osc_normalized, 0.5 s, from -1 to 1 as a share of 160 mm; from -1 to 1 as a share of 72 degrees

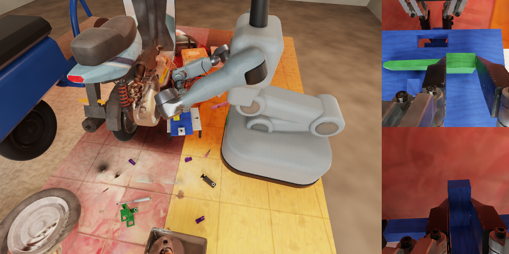R 418 -166 34, -8 24 -97, -94 -33 -1, 18. L 368 -107 139, 22 -61 -77, -94 -33 0, 25. Camera 63 880 1126, 16 -63 -76, -97 -25 0

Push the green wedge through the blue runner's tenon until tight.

[-0.010, 0.014, 0.065, 0.002, 0.001, -0.001, 0.92, 0.000, 0.000, 0.000, 0.000, 0.000, 0.000, 1.00]
